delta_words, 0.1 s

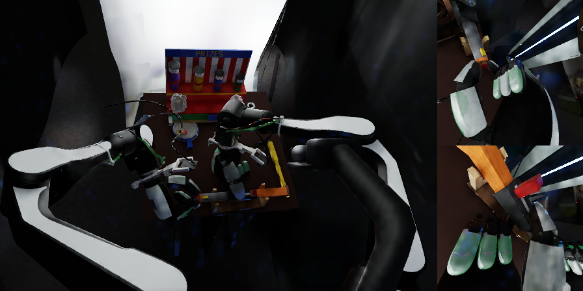R 155 751 327, -18 27 -94, 4 -96 -29, 29, tips 45 99 68, 47 45 73, 21 76 6, 35 73 -11, 48 72 -25. L 40 752 312, 62 72 30, 8 33 -94, 14, tips 31 -91 71, 31 -49 73, 20 -73 13, 36 -71 1, 49 -73 -16. Camera 800, 11 83 55, 99 -13 0

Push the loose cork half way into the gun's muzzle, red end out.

R right 5 away 1 ccw 1 tipright 1 close 29t500500500l500500500 L left 11 near 1 tipnear 1 tipleft 1 open 6t500501500i500500500
